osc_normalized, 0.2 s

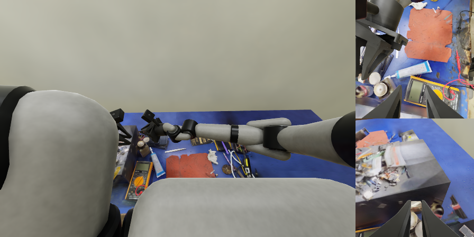R 425 236 197, 22 90 -37, 97 -23 0, 12. L 323 255 273, 13 -68 -72, -98 -19 0, 27. Base. Camera 65 61 659, 69 1 -72, 0 -100 -1

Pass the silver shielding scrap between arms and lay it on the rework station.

[0.089, 0.086, -0.030, 0.009, -0.013, -0.069, 0.86, -0.026, 0.073, 0.012, -0.015, -0.006, 0.047, 0.38, 0.000, 0.000, 0.002]
